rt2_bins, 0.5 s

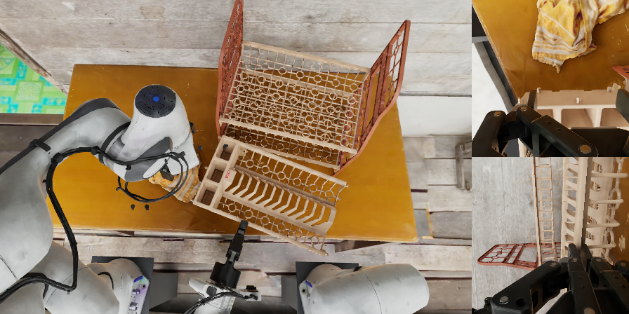R 163 -56 178, 94 -33 0, 2 4 -100, 7. L 325 113 276, 1 3 -100, 94 -34 0, 86. Camera 54 -43 1131, 31 1 -95, 3 -100 -1

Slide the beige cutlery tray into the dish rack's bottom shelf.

0 146 129 133 126 124 132 255 129 129 130 128 128 128 9
